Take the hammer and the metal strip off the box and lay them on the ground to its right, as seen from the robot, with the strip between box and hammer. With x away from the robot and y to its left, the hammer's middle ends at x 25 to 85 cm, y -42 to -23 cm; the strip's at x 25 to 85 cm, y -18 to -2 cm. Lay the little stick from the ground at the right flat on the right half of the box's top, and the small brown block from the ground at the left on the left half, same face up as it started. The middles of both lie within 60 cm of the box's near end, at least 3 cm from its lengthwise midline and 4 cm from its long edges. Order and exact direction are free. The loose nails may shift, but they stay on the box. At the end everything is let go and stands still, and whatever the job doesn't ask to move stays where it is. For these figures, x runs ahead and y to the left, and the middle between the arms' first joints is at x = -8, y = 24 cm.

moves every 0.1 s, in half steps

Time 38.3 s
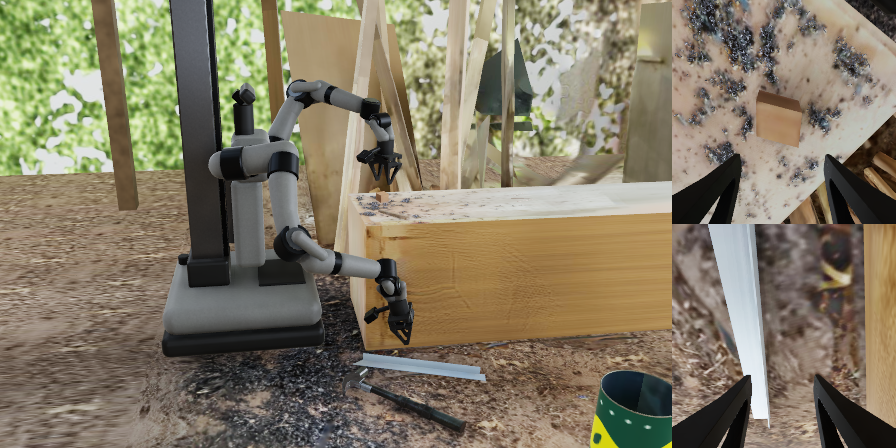C520 R556735637526597497520498598041e473646612 L542636723498600501436498577055e471570776

R485404481 L489394494
R484428483 L488420496
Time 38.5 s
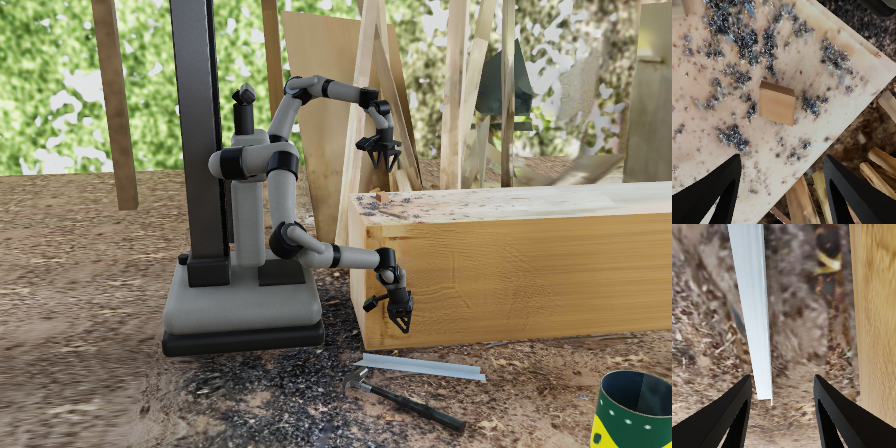C520 R555723636526597497520498598041e471641606 L541624723498600501436498577055e469567776

R488448484e481480472 L492438494
R489478487e484498487 L495468493
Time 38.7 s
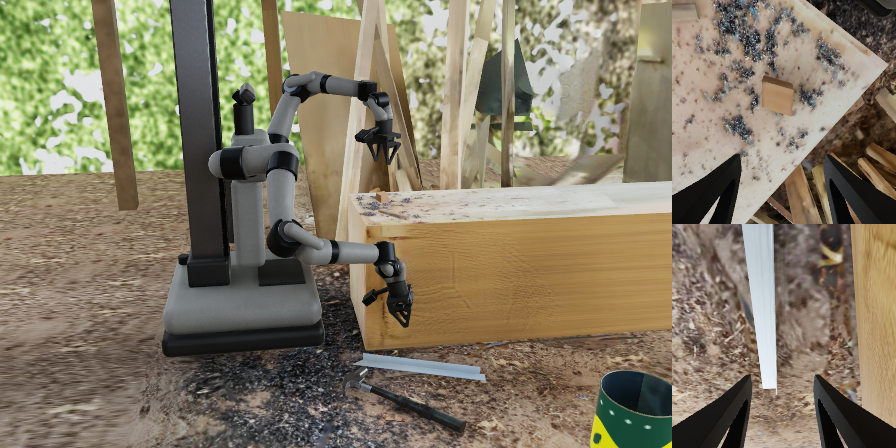C520 R555718635526596496520499598041e470639604 L540619722499600501436499577055e468566776

R490494497 L497486494e495486493
R492504498 L497496494e497488494
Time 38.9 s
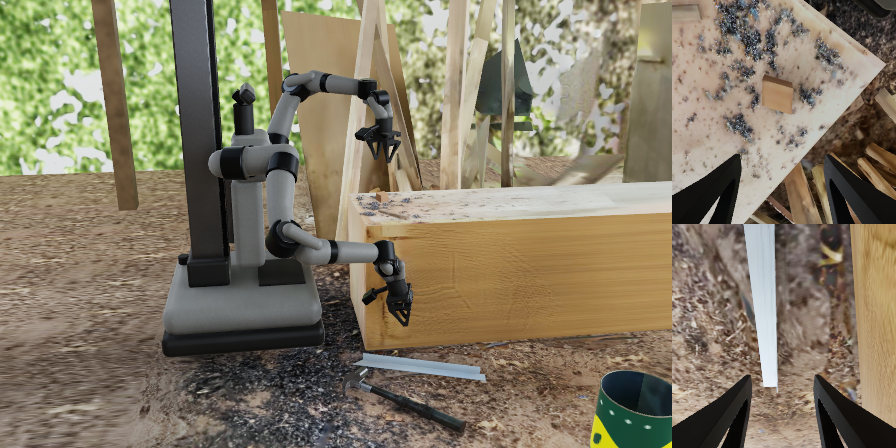C520 R554718635526596496520499598041e469639603 L540618723499600501436499577055e467565775

R495502497 L498496495
L497500489
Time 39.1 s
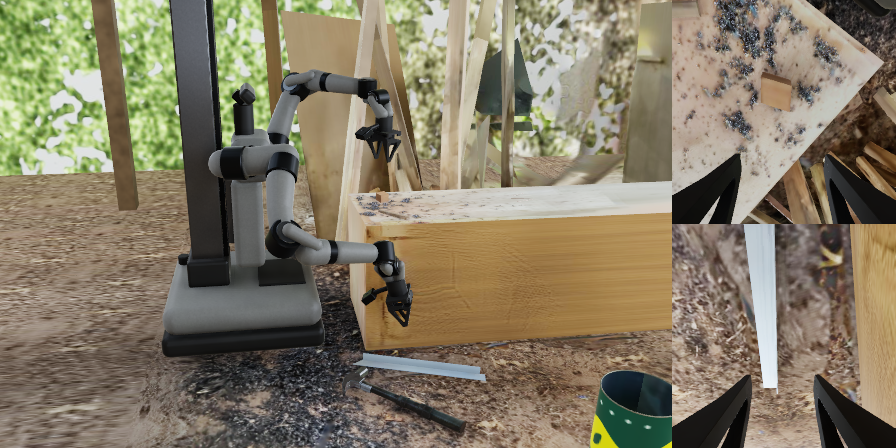C520 R554718635526597496520499598041e469639603 L541617723499600501436499577055e467564775

L496500491
L497502494
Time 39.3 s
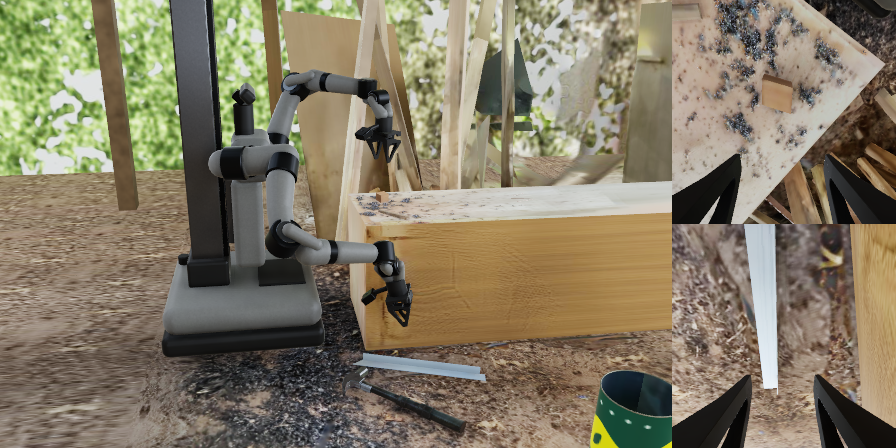C520 R554719634526597496520499598041e469639603 L540618723499600500436499577055e467564775

L498500495
hold
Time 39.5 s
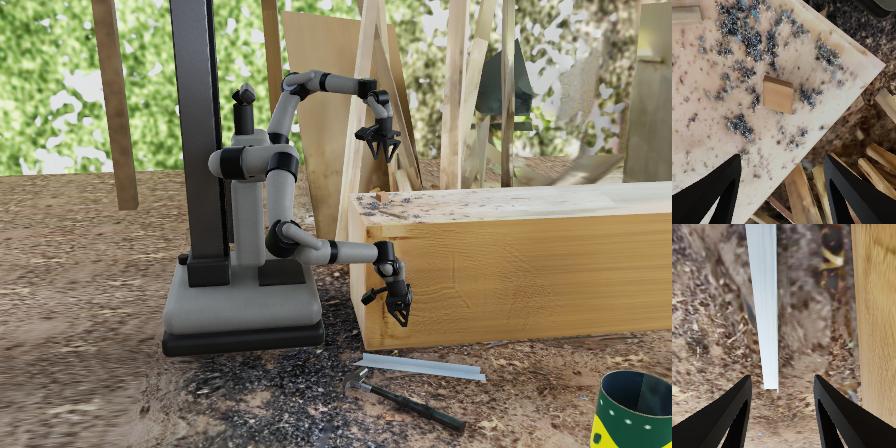C520 R553719634525597496520499598041e469639603 L540618722499600500436499577055e467564775

hold
hold
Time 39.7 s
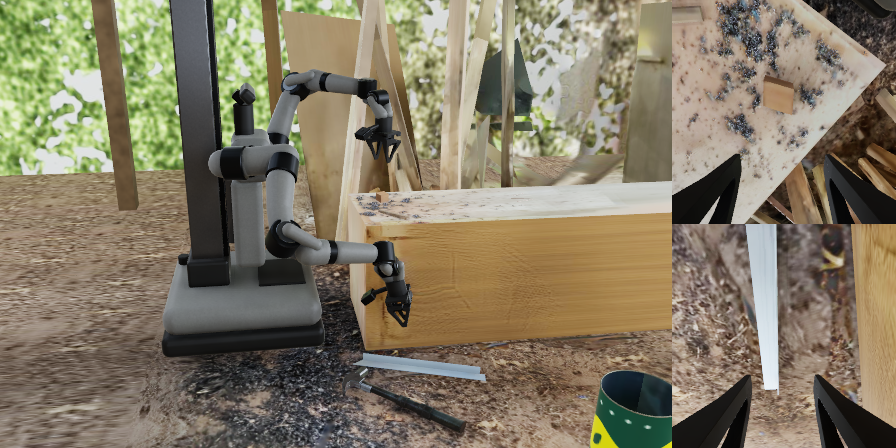C520 R553719634525597496520499598041e469639603 L540618722499600500436499577055e467564775

hold
hold
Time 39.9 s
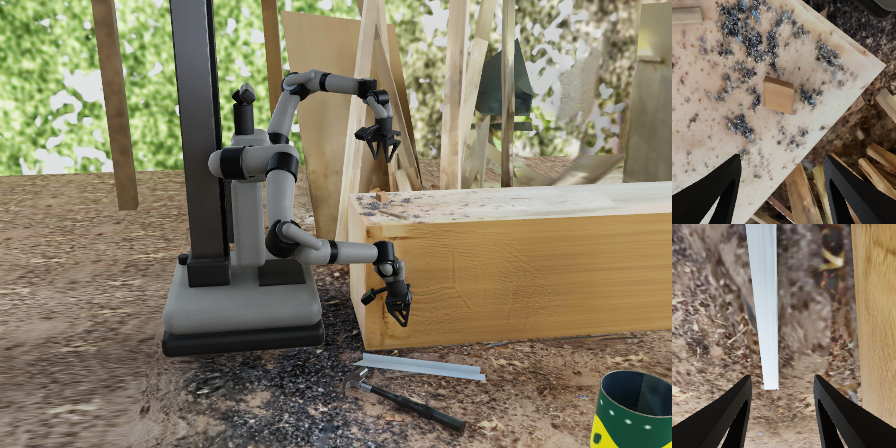C520 R553719634525597496520499598041e469639603 L540618722499600500436499577055e467564775

hold
hold
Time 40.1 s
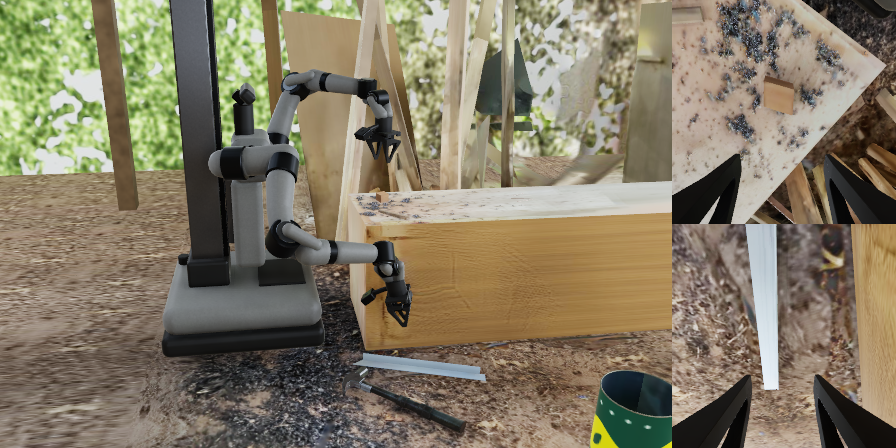C520 R553719634525597496520499598041e469639603 L540618722499600500436499577055e467564775

hold
hold
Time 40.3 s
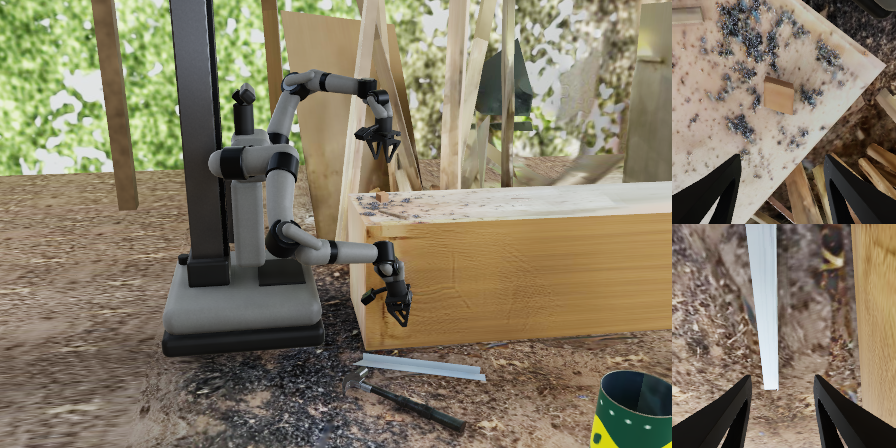C520 R553719634525597496520499598041e469639603 L540618722499600500436499577055e467564775

hold
hold
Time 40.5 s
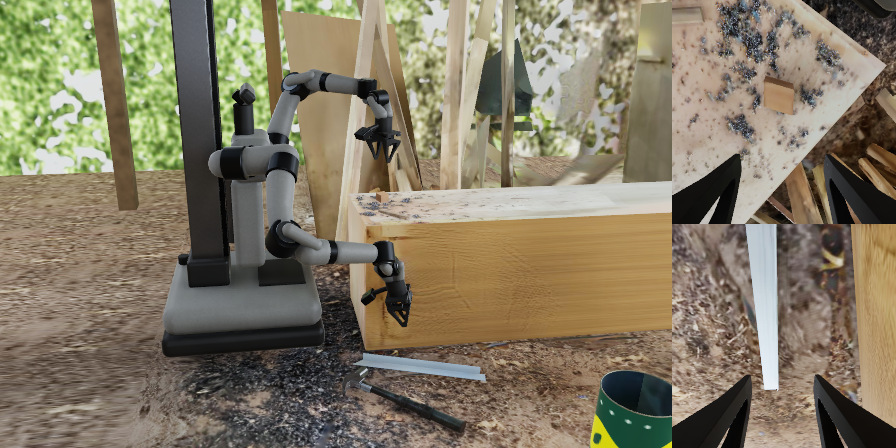C520 R553719634525597496520499598041e469639603 L540618722499600500436499577055e467564775

hold
hold
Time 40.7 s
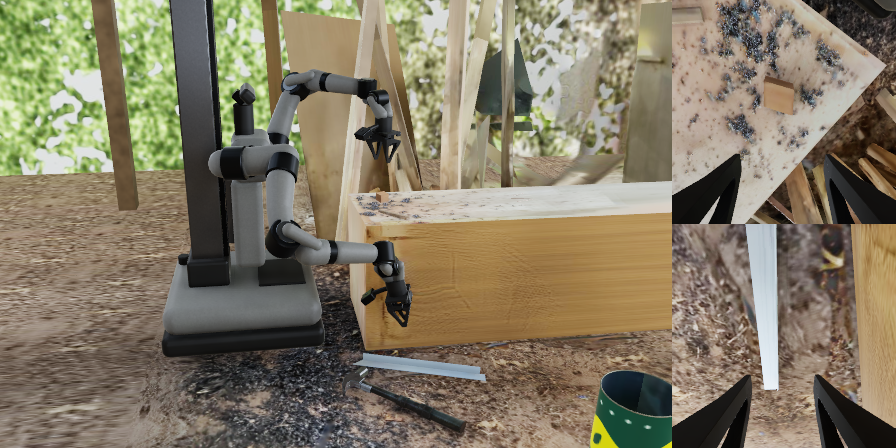C520 R553719634525597496520499598041e469639603 L540618722499600500436499577055e467564775

done
